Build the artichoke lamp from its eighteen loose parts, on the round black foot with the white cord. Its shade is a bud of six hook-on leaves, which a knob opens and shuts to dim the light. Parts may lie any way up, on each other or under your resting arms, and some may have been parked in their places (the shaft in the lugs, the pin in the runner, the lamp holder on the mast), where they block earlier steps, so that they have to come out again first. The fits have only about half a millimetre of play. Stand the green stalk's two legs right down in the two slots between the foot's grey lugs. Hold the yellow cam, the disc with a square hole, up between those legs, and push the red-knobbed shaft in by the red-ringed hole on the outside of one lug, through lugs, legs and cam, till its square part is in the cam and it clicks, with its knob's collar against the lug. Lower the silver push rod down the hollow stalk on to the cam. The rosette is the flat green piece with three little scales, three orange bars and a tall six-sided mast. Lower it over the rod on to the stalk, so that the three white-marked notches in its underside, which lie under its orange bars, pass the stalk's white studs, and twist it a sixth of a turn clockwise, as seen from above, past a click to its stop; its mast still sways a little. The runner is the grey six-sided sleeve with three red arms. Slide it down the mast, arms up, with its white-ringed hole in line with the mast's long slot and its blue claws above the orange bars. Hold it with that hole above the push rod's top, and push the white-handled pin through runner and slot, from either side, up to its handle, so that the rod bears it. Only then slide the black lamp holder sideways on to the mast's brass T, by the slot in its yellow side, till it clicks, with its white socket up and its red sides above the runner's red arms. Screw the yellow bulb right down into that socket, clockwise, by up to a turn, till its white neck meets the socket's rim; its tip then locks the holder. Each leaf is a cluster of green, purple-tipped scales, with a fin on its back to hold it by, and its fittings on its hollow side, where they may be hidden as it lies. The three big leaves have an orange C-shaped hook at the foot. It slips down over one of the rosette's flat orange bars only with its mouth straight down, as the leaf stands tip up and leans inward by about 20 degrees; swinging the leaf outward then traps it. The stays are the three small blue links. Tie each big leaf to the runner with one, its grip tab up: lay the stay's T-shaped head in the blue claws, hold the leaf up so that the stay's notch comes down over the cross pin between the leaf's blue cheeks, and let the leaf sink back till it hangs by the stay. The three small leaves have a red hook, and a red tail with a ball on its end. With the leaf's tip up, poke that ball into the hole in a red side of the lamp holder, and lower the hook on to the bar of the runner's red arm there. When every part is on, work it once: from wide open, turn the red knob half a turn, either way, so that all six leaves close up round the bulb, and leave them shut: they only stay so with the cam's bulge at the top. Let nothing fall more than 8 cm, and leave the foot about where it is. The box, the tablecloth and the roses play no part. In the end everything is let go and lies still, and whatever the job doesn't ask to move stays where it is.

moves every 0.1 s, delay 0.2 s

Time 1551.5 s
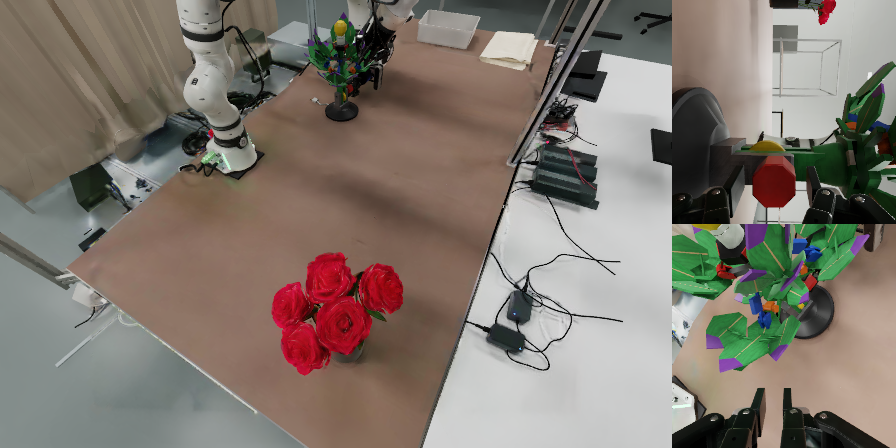C553 R525638531461586532592539506020e436556495 L513694586449499414503400499035e588586679

L500500501500500500467
L500500501500500500468
L500500501500500500468
hold
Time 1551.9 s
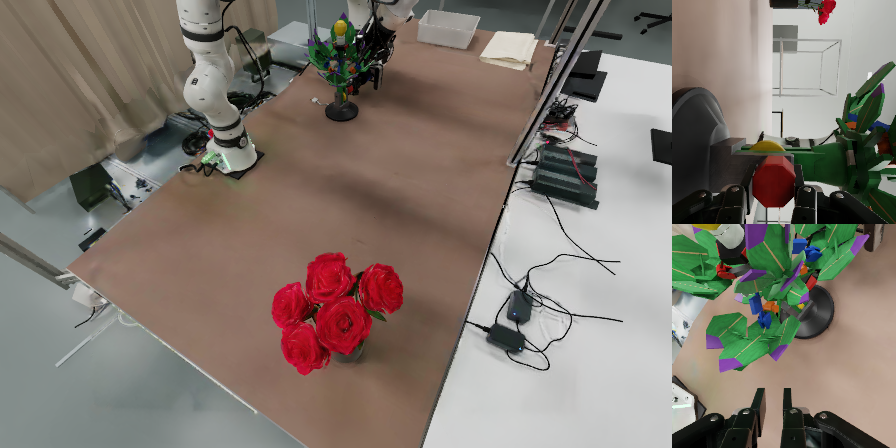C553 R525638531461586532592539506020e436556495 L513694586449499414503400499033e588586679

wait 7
L500500500505500506490
L500500500510500512490
L499500500515500518490
L499500499518500520490
L499500499519500520490
L499500499520500521490
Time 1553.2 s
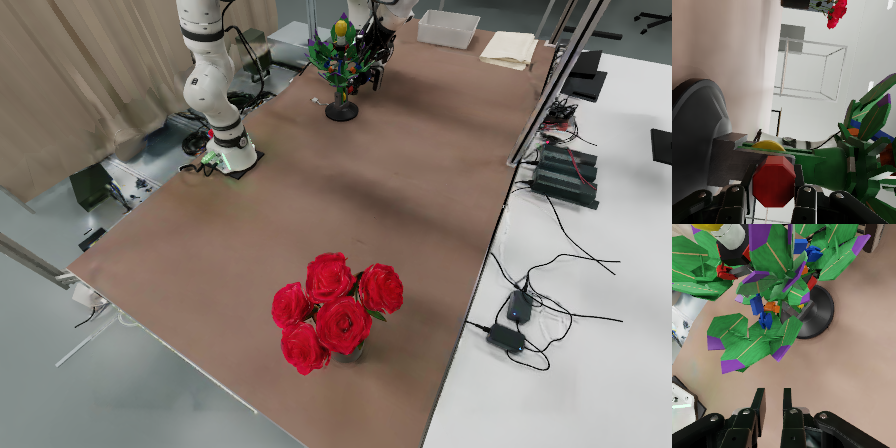C553 R525638531461586532592539506019e436556495 L513694586448501414516402489033e588586680

L499500499520500521490
L499500499520500521490
L499500499520500520490
L499500499521500520490e488484502
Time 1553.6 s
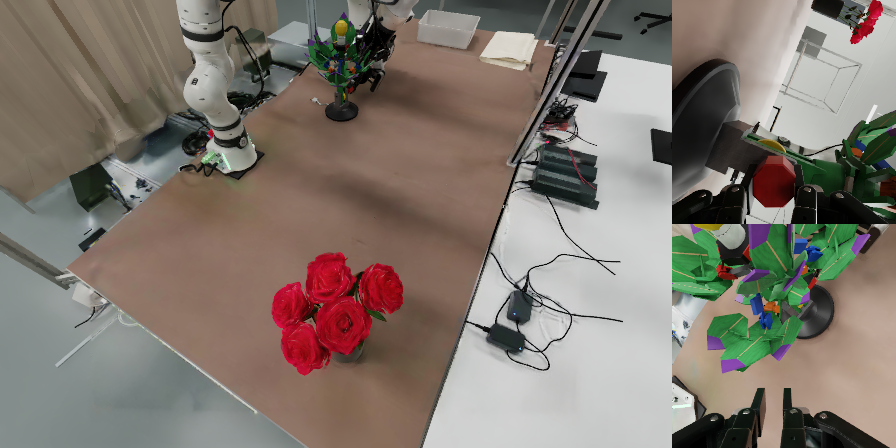C553 R525638531461586532592539506019e436556495 L514694586447504415537411473033e589585683

L499500499521501520490e488484502
L499500499521501520490
L499500499521501520490
L499500499520501520490
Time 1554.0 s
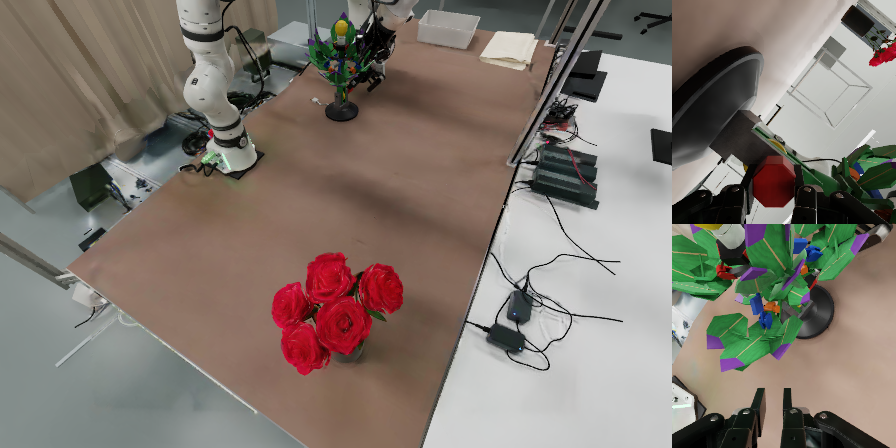C553 R525638531461586532592539506019e436556495 L514694586446509416556430456033e589583684

L499500499520501520490
L499500499520501520490
L499500499520501520490
L499500499520502520490
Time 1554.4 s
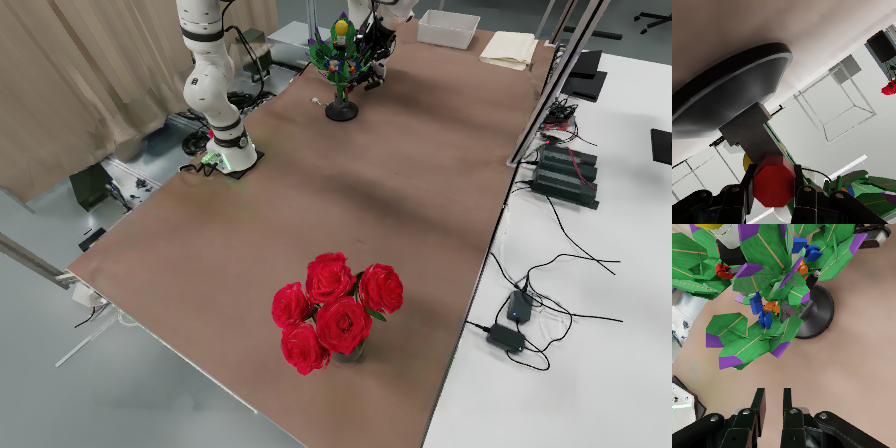C553 R525638531461586532592539506019e436556495 L514694586444512418567449447033e589582685

L498500499520502521490
L498500499520501521490e495494500
L498500499520501521490e496495500
L498500499520501521490
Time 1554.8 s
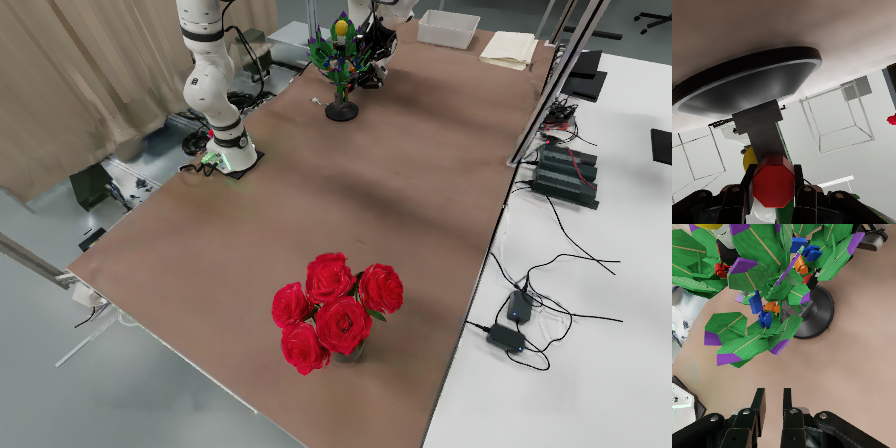C553 R525638531461586532592539506019e436556495 L514694586440514421576477439033e589582687

L498500499520502520490
L498500499520502520490
L498500499520501521490
L498500499520501521490
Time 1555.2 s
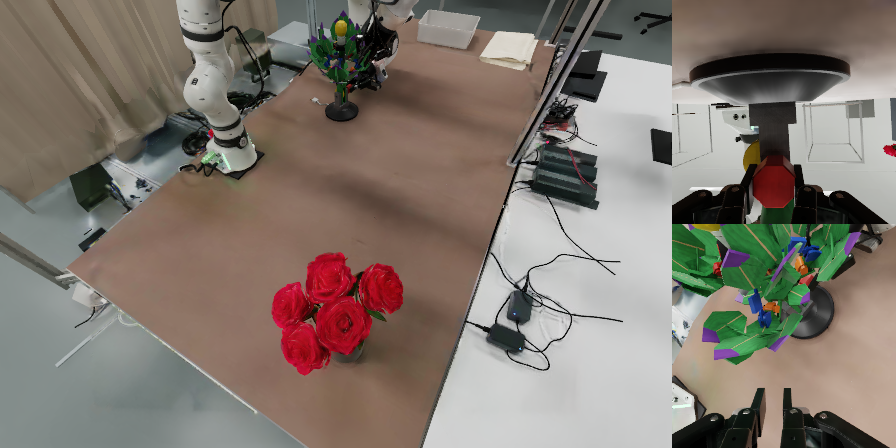C553 R525638531461586532592539506019e436556495 L514694586437515424577501436033e589582687

L498500499520501522490
L498500499520501522490
L497500498520500522490
L497500497519500522490
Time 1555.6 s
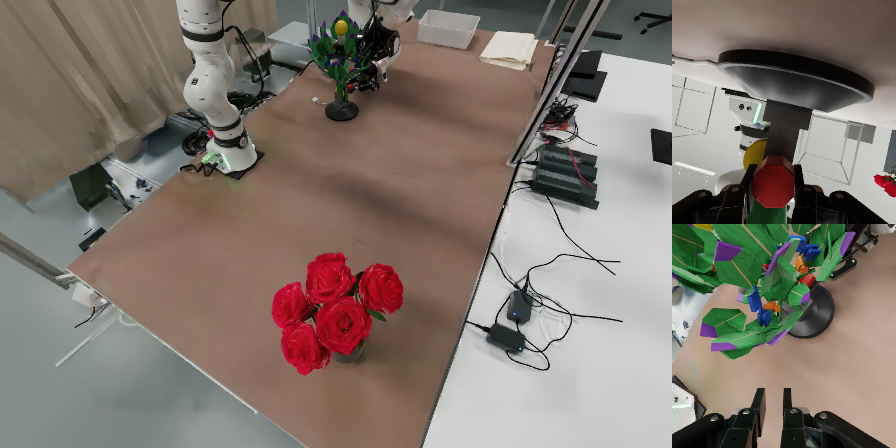C553 R525638531461586532592539506019e436556495 L514694587433516428573532439033e590582687

L497500497519500522490
L497500497519500523490e506509498
L497500497519500523490e506509497
L497500497519500523490
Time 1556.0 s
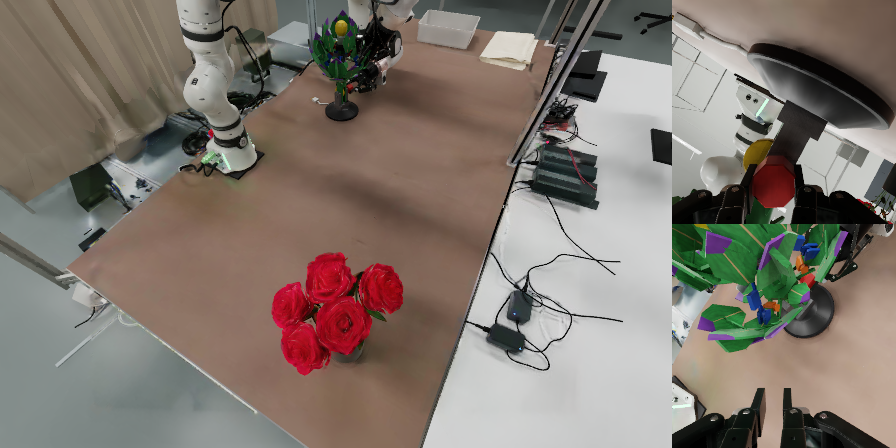C553 R525638531461586532592539506019e436556495 L514694587430515430565553446033e591584688

L497500497519500523490
L497500497518500523490
L497500497518500523490
L497500497518500523490
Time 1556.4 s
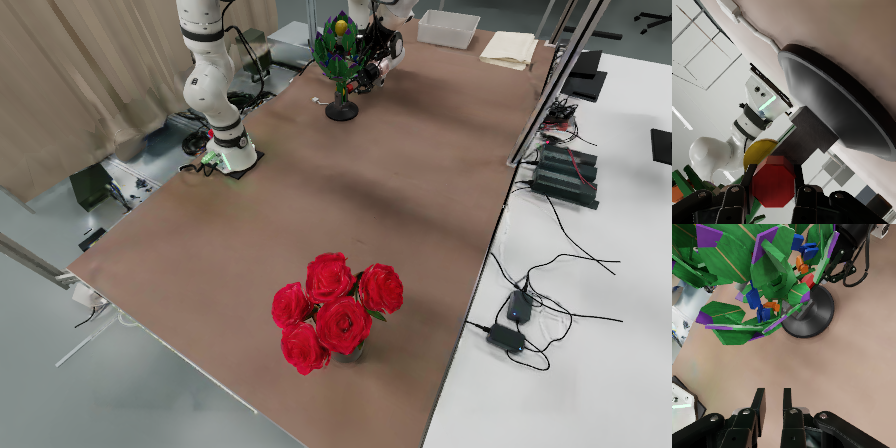C553 R525638531461586532592539506019e436556495 L514694587427513432552575459033e593586688

L497500497518500524490
L497500497518500524490
L497499497518500524490
L497499497518500524490
